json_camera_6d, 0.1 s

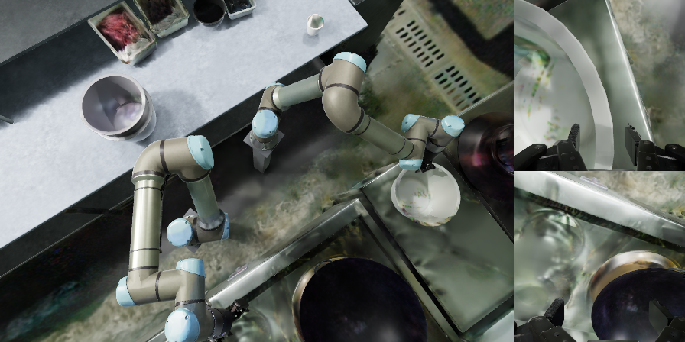R -59 497 861, 39 42 82, 61 -79 12, 88. L 760 -25 1247, 8 48 87, -21 -85 49, 51. Camera 1348, 0 -18 -98
{"right": {"position": [-0.059, 0.497, 0.861], "rotation": [-0.689, -0.451, 0.567, 0.608, -0.785, 0.116], "gripper": 0.088}, "left": {"position": [0.760, -0.025, 1.247], "rotation": [-0.974, 0.223, -0.039, -0.214, -0.846, 0.489], "gripper": 0.051}}

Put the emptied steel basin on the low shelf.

{"right": {"position": [-0.059, 0.497, 0.861], "rotation": [-0.689, -0.451, 0.567, 0.608, -0.785, 0.116], "gripper": 0.088}, "left": {"position": [0.761, -0.018, 1.258], "rotation": [-0.973, 0.226, -0.039, -0.217, -0.852, 0.477], "gripper": 0.048}}
